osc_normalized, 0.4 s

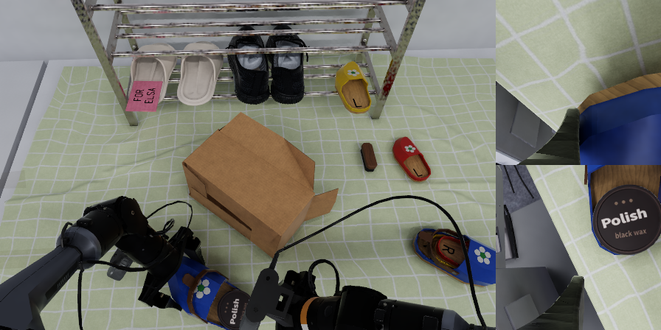R 131 11 116, 18 41 -89, 91 -42 -1, 88. L 207 159 62, -19 -38 -90, 90 -44 -1, 83. Camera 6 50 777, 54 -2 -84, -3 -100 0

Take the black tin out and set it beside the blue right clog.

[0.088, 0.193, -0.038, -0.046, 0.020, 0.010, -0.77, 0.008, 0.020, -0.084, -0.140, 0.073, 0.003, 0.13]
